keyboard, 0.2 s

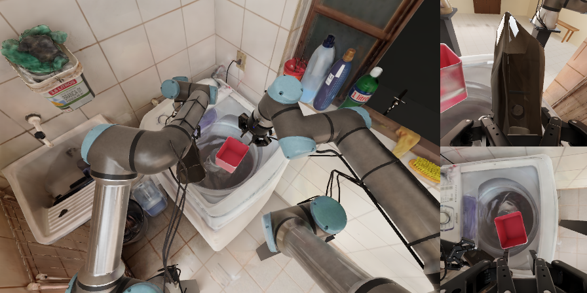R 101 648 438, -18 97 19, 67 26 -70, 36. L -159 868 538, 6 71 -71, -96 -16 -24, 72. Camera 1081, 0 85 53, 100 0 0

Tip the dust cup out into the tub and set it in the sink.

R> x1 L> d7 r23 s7 k5 q12 j4 x40
